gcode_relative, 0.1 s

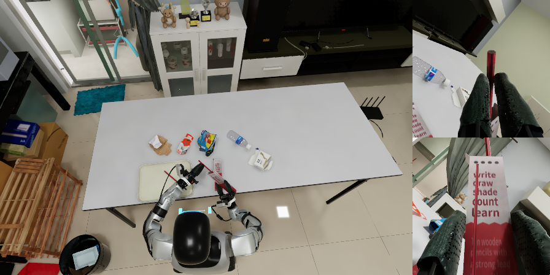R 308 -102 113, 78 38 50, -6 -74 67, 42. L 358 -2 223, 64 -75 20, -66 -39 64, 4. Camera -101 -13 1185, 54 -2 -84, -3 -100 0

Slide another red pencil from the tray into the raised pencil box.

T1 G91 G1 X0.0 Y0.0 Z0.0 A0.0 B0.0 C0.0 S0.0
T2 G91 G1 X-2.7 Y-5.2 Z-7.2 A0.0 B0.0 C0.0 S1.1
